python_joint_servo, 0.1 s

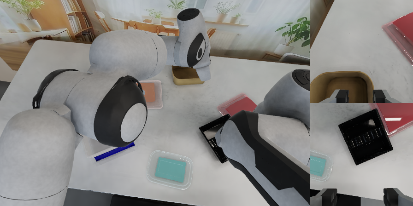R joints 1 -23 -3 -159 -3 132 33, 350 -234 225, -7 -1 -100, 21 -98 0, 54. L joints -10 56 -19 -72 -5 139 108, 717 -124 111, 9 -37 -92, -98 -20 -1, 27. Camera 137 2 768, 49 7 -87, 16 -99 1
right.servo_j([0.015, -0.409, -0.049, -2.778, -0.044, 2.302, 0.580])
right.gripper.move(0.054)
left.servo_j([-0.175, 0.976, -0.331, -1.264, -0.091, 2.431, 1.883])
left.gripper.move(0.027)

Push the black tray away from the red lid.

right.servo_j([0.024, -0.188, -0.065, -2.716, -0.089, 2.414, 0.469])
left.servo_j([-0.152, 0.835, -0.336, -1.483, -0.117, 2.510, 1.852])
